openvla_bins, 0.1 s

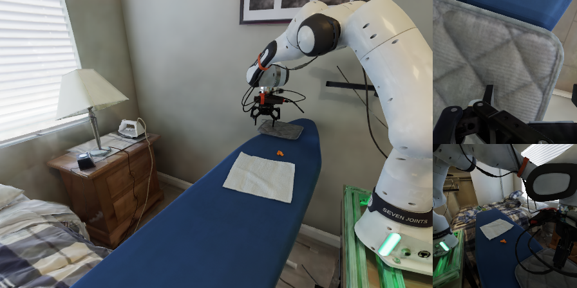R 255 -97 1165, -1 91 41, -97 -11 21, 87. Camera 434, -1 -90 -43

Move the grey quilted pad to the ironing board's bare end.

127 128 129 126 129 115 255
